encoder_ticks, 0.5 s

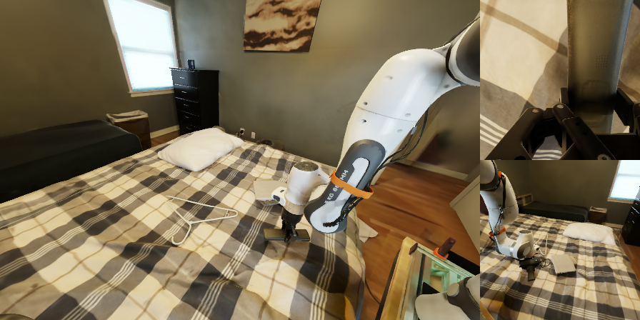R joints 2 31 3 -144 -11 173 -35, 426 62 46, -3 0 -100, -77 63 2, 51. Camera 262 488 641, 65 -56 -52, -63 -77 6
2075,2397,2087,412,1918,4019,1655,51

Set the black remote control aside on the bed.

1946,2377,2073,367,1882,4064,1543,11
